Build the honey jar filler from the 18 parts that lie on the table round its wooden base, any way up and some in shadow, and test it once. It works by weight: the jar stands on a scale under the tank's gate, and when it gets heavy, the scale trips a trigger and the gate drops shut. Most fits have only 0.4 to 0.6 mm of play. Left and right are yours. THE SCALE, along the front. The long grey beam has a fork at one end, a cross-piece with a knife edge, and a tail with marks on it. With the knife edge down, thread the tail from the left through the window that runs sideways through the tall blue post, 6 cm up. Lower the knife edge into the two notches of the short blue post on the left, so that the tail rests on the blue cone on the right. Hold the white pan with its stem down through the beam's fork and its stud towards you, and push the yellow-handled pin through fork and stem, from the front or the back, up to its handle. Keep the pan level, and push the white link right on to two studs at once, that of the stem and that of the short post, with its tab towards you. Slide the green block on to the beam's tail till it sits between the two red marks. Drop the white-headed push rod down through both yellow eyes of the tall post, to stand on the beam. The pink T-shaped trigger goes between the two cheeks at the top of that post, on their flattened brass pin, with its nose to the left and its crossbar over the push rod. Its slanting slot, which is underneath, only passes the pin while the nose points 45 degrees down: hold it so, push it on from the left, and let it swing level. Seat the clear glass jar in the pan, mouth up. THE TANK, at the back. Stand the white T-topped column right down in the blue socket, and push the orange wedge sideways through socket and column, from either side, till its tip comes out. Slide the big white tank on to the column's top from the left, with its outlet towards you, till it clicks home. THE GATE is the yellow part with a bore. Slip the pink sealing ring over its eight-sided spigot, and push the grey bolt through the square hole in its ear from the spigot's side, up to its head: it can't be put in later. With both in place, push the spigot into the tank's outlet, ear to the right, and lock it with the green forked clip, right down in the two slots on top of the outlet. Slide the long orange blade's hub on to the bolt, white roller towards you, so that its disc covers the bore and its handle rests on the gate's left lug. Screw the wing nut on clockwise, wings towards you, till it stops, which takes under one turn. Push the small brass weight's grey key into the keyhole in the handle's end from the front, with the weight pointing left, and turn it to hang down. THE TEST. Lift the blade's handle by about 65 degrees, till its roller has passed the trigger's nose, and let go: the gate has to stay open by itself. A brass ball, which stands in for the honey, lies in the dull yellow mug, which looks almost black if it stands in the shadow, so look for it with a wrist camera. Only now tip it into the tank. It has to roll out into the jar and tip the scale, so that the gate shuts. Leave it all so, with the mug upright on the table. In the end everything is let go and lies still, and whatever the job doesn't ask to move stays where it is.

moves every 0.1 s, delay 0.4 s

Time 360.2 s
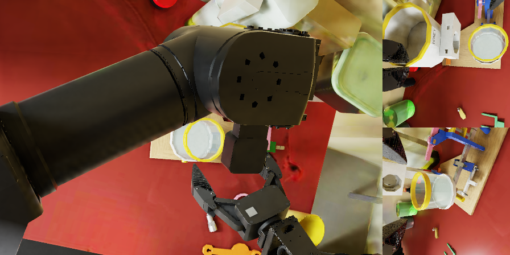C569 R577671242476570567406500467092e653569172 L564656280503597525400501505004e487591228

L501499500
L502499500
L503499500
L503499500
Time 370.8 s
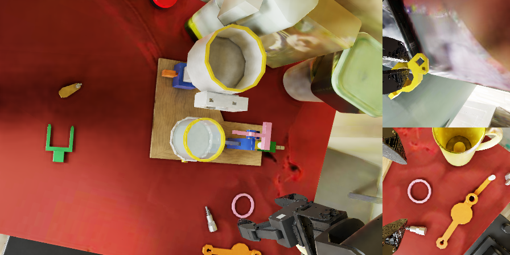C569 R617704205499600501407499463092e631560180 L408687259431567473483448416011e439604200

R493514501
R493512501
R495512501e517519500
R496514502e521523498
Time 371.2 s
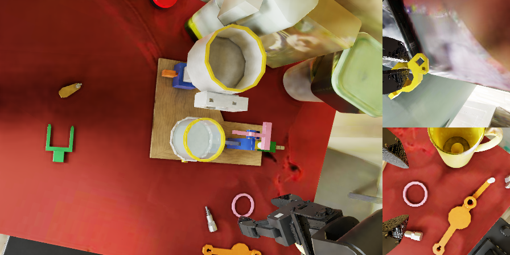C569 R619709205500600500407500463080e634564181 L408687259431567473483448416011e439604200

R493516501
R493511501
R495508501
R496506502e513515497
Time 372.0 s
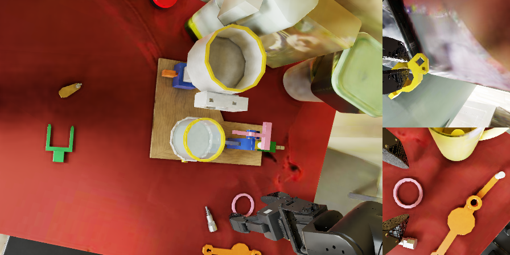C569 R618718205500600500407500462077e643575181 L408687259431567473483448416011e439604200

R496499501500500501460
R496500502500500501460
R497500501500500501460
R498494500
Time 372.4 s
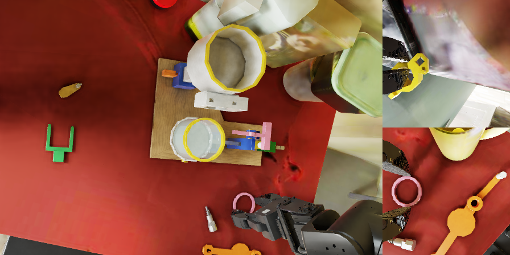C569 R618718205500600500407500463055e645577181 L408687259431567473483448416011e439604200

R499488500
R500472501
R500459502e509473483
R499471504e508482487
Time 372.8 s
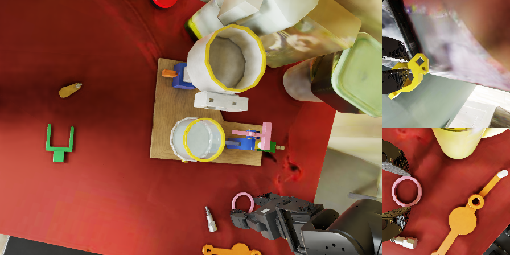C569 R617717205499600500407499463055e646575180 L408687259431567473483448416011e439604200

R499489504
hold
hold
hold
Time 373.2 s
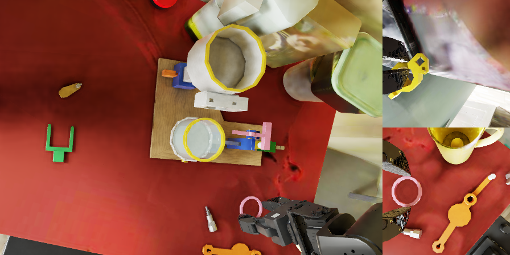C569 R617706205499600500407499463055e647570177 L408687259431567473483448416011e439604200

hold
L512505502499502496491e501501501
L544517505497508486491e502502502
L588529508495516474491e503503504
L626531504494523465491e505505505
L649521494493527459491e505506505
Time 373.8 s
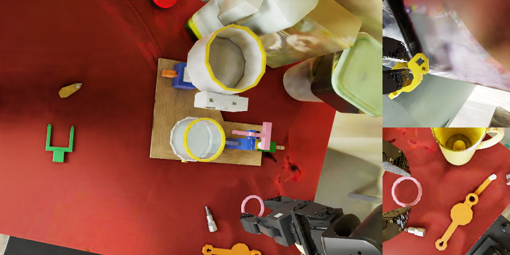C569 R617706205499600500407499463055e648569176 L409687259432568473481448417011e439605200

L653505480493528458491e504506504
L640489470494525462491e504506503
L610480467495520469491e503505502
L569483476497513480491e502504501
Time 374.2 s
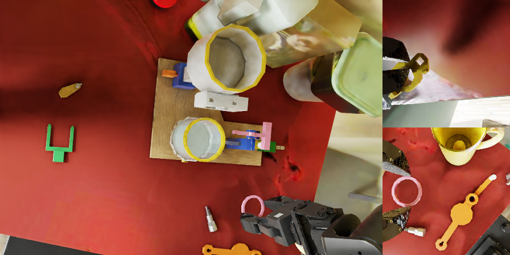C569 R617706205499600500407499463055e648569176 L455698258463591480437460433010e440606202

L527492490499505492491e501502500
L507499498
hold
hold
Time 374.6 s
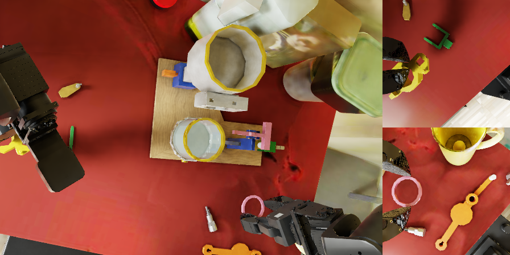C569 R617706205499600500407499463055e648569176 L499693247499598479410490457010e441608203

L502500500
L502500500
hold
L510502496499500497491e502503501
L536508485495502489491e506509504
L569512469489502478491e513519508
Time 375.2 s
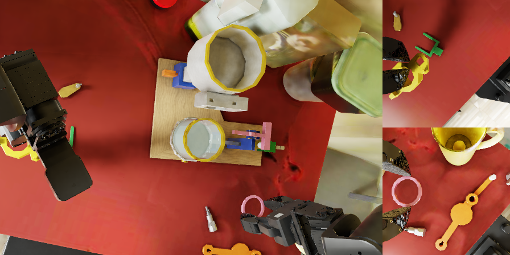C569 R617706205499600500407499463055e648569176 L501692246501598479410491458010e442609203

L598509453483501468491e518530509
L616496443478497460491e522541506
L624476441474492454491e525549500
L619455452470485452491e526554492
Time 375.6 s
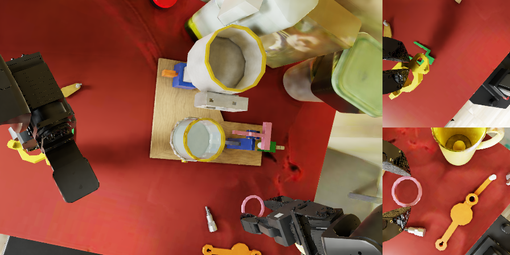C569 R617706205499600500407499463055e648569176 L516695240517594471409504459010e444613204

L601439473467479453491e525556483
L576435499465474457491e523554475
L548443523466471463491e520548470
L523459537470472470491e516539469
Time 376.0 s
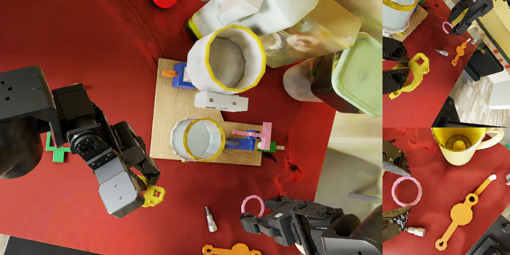C569 R617706205499600500407499463055e648569176 L565684219571550450430540441010e453630203

L506476537476477479491e512528474
L499491525485486488491e507517483
L499497509494495495491e503507493
L500499502
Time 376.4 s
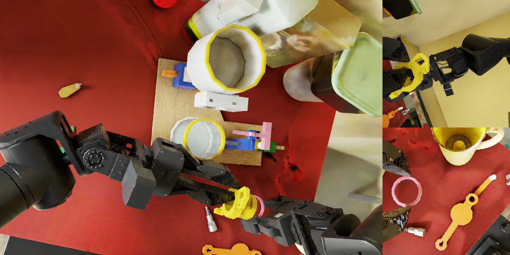C569 R617706205499600500407499463055e648569176 L588659226596483478483528406010e461647195

hold
hold
hold
R498500501500500501490e501500499
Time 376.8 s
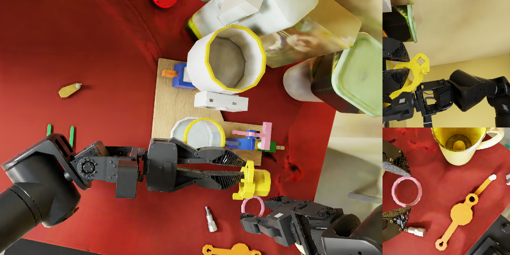C569 R617706205499600500407499462055e648569176 L588657232595471493497516401010e463653190

R494499503500500504490e503502498
R489497506499501508490e506504497
R484494510498502512490e508506497
R481491514497503515490e510508496
R480487516497504518490e511509495
R481482518497505520490e513510493
R484477518496505520490e514511492
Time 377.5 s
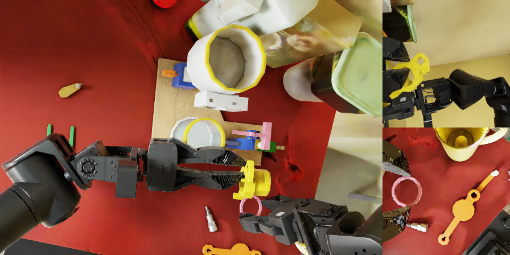C569 R612704207486599497408486464055e651571174 L588657232595471493497516401010e463653190

R487473519496506521490e514512492
R490469519497507522490e514511491
R496466518497508521490e514511490
R500463517497508520490e514511490
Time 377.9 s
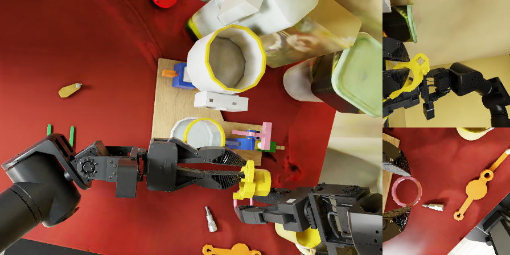C569 R606698211463592493412462470055e655574172 L588657232595471493497516401010e463653190

R503463517498508519490e512510490
R506465516498508518490e511509491
R509468513498507516490e509509492
R509473511499506513490e508507493
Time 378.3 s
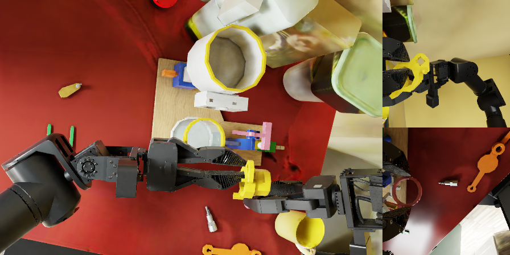C569 R604684217436576493426436481055e660578168 L588657232595471493497516401010e463653190

R507479509500505509490e506505494
R504487506500503506490e503503497
R501494503500501503490e501501499
hold
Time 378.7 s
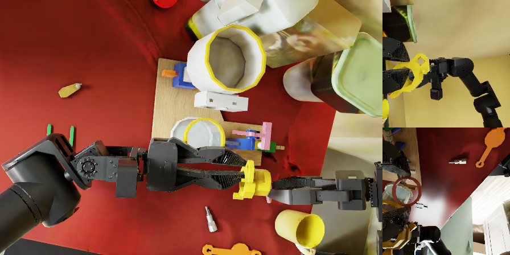C569 R607671222420560498441420490055e664581165 L588657232595471493497516401010e463653190

hold
hold
hold
hold
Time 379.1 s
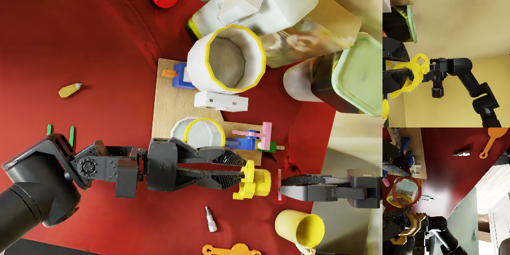C569 R608668223417556500444417492055e665583164 L588657232595471493497516401010e463653190

hold
R491493503502500506490e502504499
R475477509506501518490e505514497
R469465511508501527490e508521495
R478470507506500523490e506519496
R491487503503500510490e503510498
R499497502
hold
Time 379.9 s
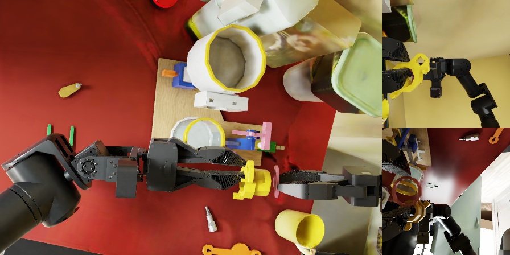C569 R599657226406533503467407485055e666586163 L588657232595471493497516401010e463653190

hold
hold
R500500499
R499500498500502499490
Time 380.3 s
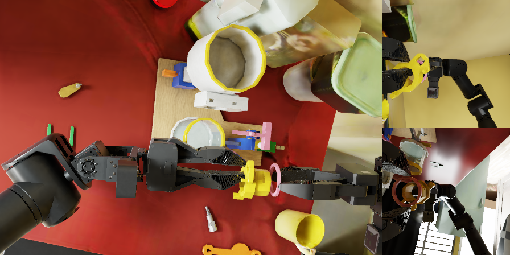C569 R597655227404528504472405483055e667589163 L588657232595471493497516401010e463653190

R498499498
R499498499
R499498499
R499499499501501499490
R499498499
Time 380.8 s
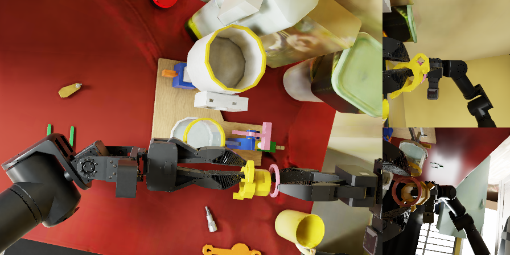C569 R597656226404528506471406484055e668589162 L588657232595471493497516401010e463653190

R499498499
R499498500
R499499501
R498499501
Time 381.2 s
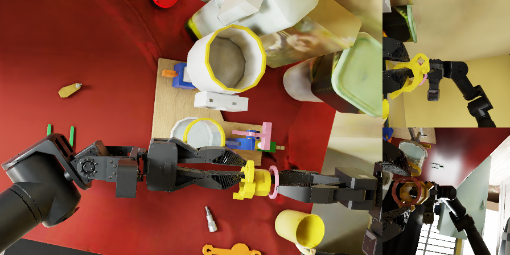C569 R597656226405529507470406483055e669588160 L588657232595471493497516401010e463653190

R498500501
R498500500
R497500500
R497500500
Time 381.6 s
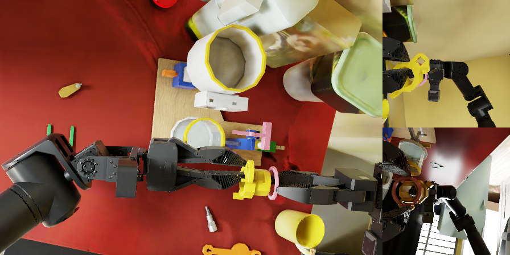C569 R596656226405529507470406483055e669588160 L588657232595471493497516401010e463653190

R497500500
R497501500
R496501499
R496501499
